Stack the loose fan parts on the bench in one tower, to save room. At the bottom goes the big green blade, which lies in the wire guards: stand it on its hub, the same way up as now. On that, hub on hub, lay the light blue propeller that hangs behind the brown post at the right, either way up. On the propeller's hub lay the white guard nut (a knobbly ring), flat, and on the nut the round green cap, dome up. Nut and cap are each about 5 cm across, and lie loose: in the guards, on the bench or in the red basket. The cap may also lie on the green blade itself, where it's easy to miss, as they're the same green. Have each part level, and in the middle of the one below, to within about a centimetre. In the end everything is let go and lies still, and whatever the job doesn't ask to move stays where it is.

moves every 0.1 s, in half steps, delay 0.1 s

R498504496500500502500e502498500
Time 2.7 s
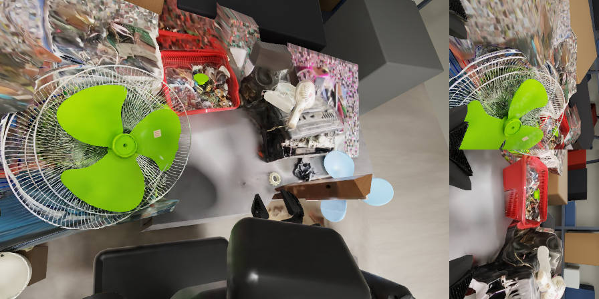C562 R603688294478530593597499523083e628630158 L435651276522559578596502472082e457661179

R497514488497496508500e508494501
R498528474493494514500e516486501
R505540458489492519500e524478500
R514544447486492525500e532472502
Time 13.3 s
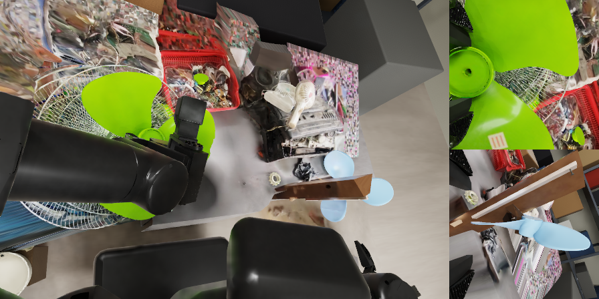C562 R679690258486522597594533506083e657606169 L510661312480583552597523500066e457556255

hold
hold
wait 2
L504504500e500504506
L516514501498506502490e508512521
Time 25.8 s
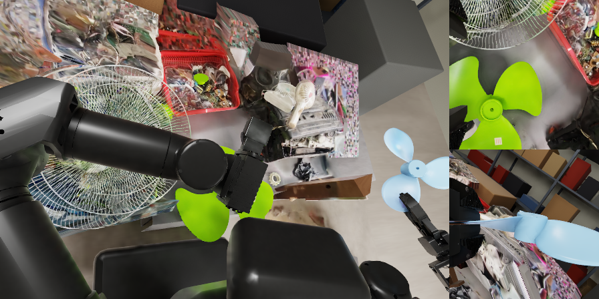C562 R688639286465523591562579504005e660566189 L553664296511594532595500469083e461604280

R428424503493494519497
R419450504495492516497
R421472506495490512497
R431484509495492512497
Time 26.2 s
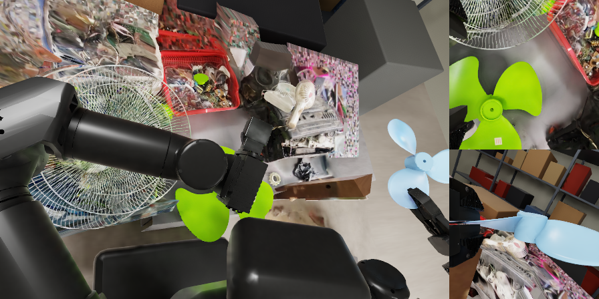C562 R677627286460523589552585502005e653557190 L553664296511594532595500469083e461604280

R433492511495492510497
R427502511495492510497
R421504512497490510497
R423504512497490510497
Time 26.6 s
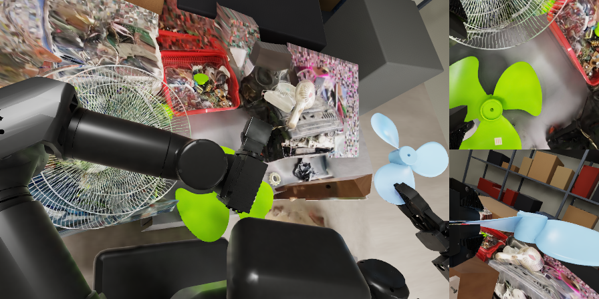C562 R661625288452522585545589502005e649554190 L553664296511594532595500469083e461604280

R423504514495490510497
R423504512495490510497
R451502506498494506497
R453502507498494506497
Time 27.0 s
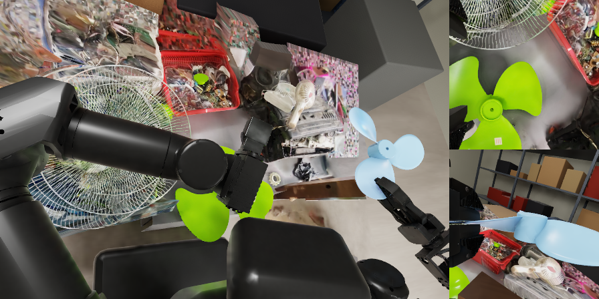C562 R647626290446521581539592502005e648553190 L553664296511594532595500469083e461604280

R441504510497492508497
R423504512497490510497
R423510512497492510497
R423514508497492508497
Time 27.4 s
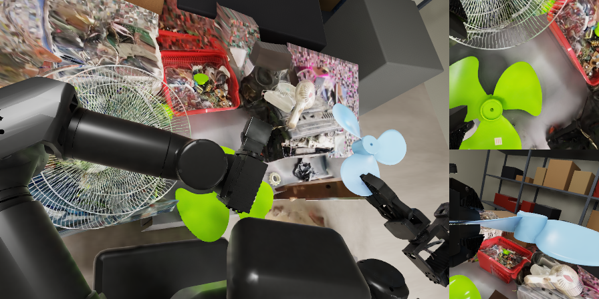C562 R636628292441520578534594502005e649553191 L553664296511594532595500469083e461604280

R425514506497494508497
R429516507497496508497
R427524505497496508497
R434526501500498506497
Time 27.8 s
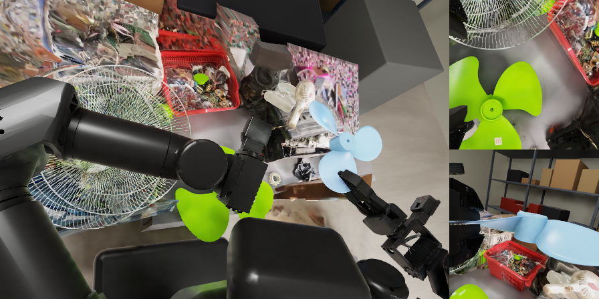C562 R621632293438519576529596500005e651555192 L553664296511594532595500469083e461604280

R436530499500500506497
R438536497
R438536495500502504497e537546493
R442540494500506504497e541554491
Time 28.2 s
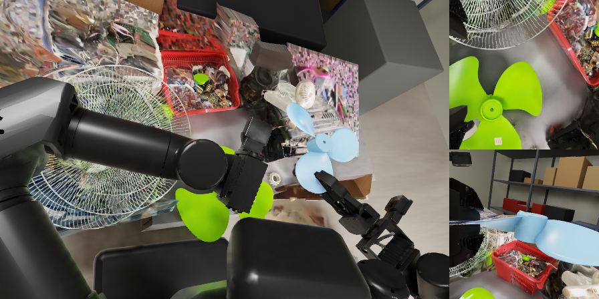C562 R611638293437518575528596500005e656559193 L553664296511594532595500469083e461604280

R442542494502508504497
R442544494500508504497
R446546492500508504497
R449548490500508504497
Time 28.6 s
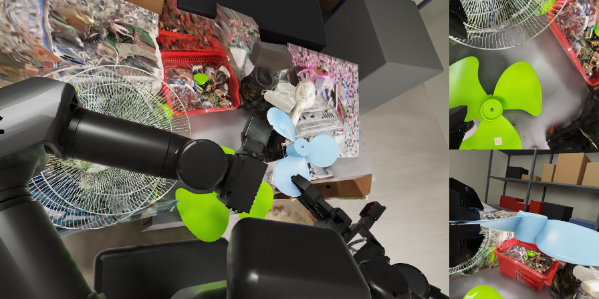C562 R598649292440518578528596499005e667573195 L553664296511594532595500469083e461604280

R451552490498508506497e558614532
R453554488498508506497e551624540
R457558489500508504497
R457560487498506504497
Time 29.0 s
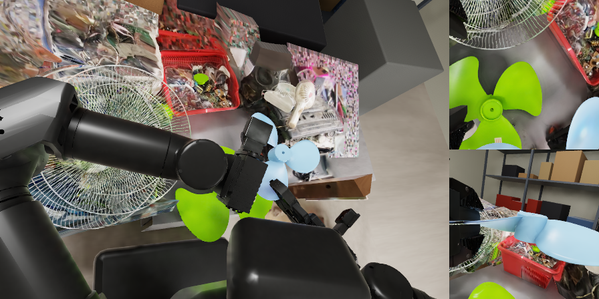C562 R588659290444517581527596499005e678594202 L553664296511594532595500469083e461604280

R459564485496506502497
R459564485
R457566485500506500497e452610394
R451568486502506502497e436606387
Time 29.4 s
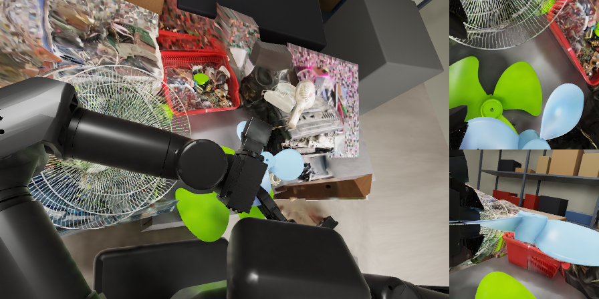C562 R581671287447518583527596497005e680617207 L553664296511594532595500469083e461604280

R455566489
R465558489500504502497
R479538492
R480530495
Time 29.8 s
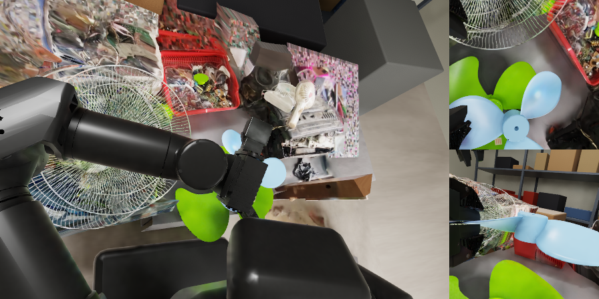C562 R574682285449517584526597496005e669633191 L553664296511594532595500469083e461604280

R482528497502502500497
R482530495
R484522495
R486516495500502500497
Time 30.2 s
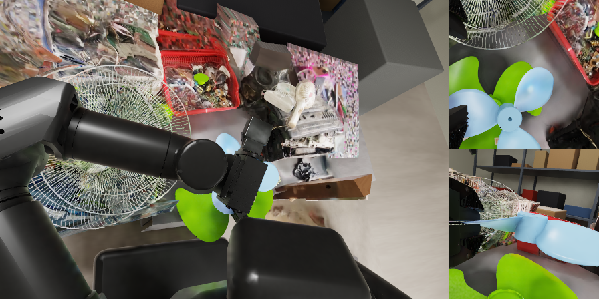C562 R570689283450517585525597495004e663639187 L553664296511594532595500469083e461604280

R490512497e479512484
R492514497
R494512500
R492510499
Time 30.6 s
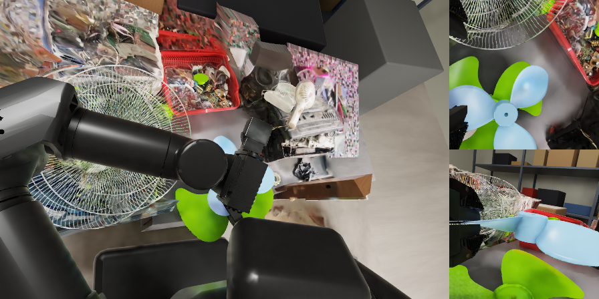C562 R568691283451518585525597494004e660641185 L553664296511594532595500469083e461604280

R490510497
R494506500
hold
hold
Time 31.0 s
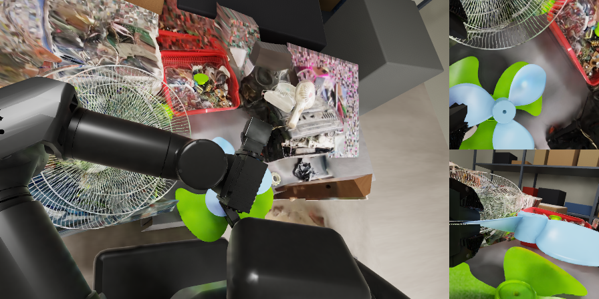C562 R567694282451518586525597495004e658643184 L553664296511594532595500469083e461604281

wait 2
L512512505e512506507
L541542517496500500500e539524519
L576584526492502499500e574546532
L598616525492504499500e598562533
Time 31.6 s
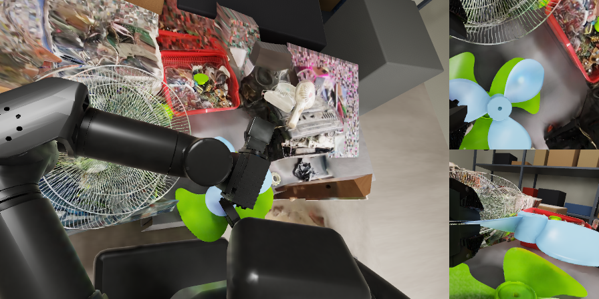C562 R567693282451517586525597495004e658643184 L559669299512594532595499469083e466607282

L599628517494506502500e604566526
L584614506498506504500e593558515
L554578500e564540507
L524534496e528518502
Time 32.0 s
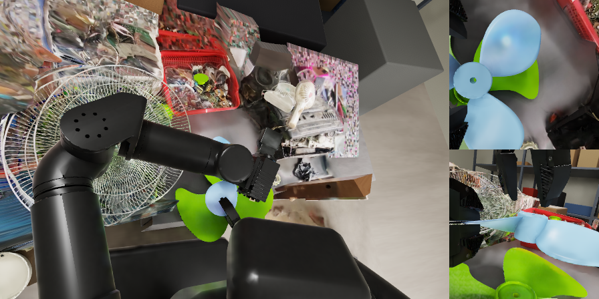C562 R567693282451517586525597495004e658643184 L575689303512595529594499466083e483617287

L506508500
hold
hold
hold
L502500500500500500460
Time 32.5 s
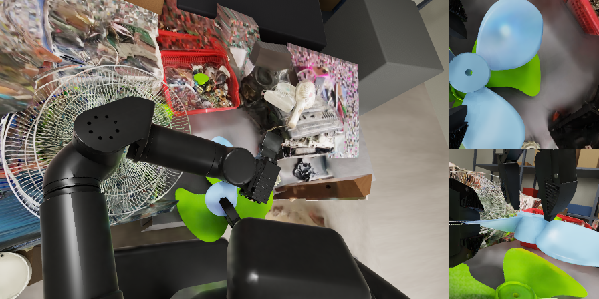C562 R567693282451517586525597495004e658643184 L578694302512595529594499465083e486619287

L502500500500500500460
L500500500500500500461
L500500500500500500471
L500500500500500500488
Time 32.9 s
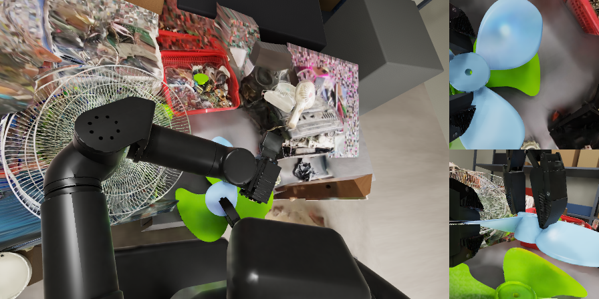C562 R567693282451517586525597495004e658643184 L578694303512595529594499465053e486619287

L500500500500500500488
L500500500500500500488
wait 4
R500500500500502500527
R500500500500502500527
R500500498500500500522
R502502498500500498510
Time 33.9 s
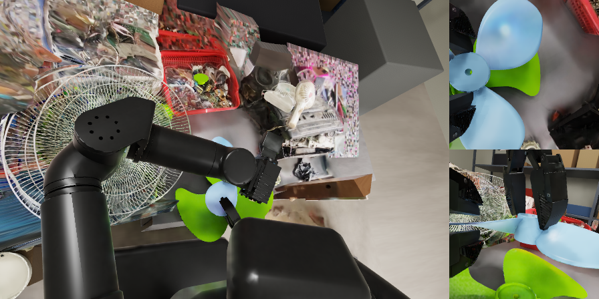C562 R567693283451517586525597495024e658643184 L578694302512595529594499465054e486619287

hold
hold
hold
hold
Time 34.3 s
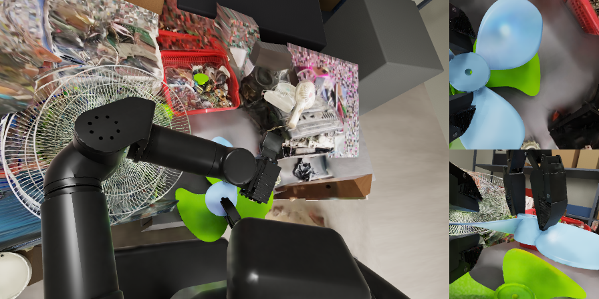C562 R567693283451517586526597496030e658643184 L578694302512595529594499465054e486619287

hold
R514494475500500500513
R528486450500500500513
R533484436498500500510
R535482436498500500517
